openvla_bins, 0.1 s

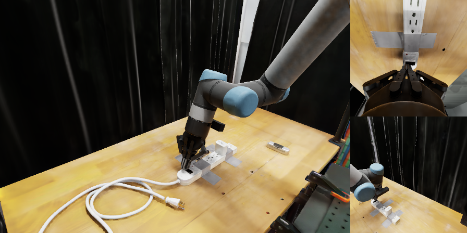R 34 152 727, -28 94 21, 67 35 -66, 1. Camera 518, 3 -89 -45

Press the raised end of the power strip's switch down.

128 122 125 128 128 128 124
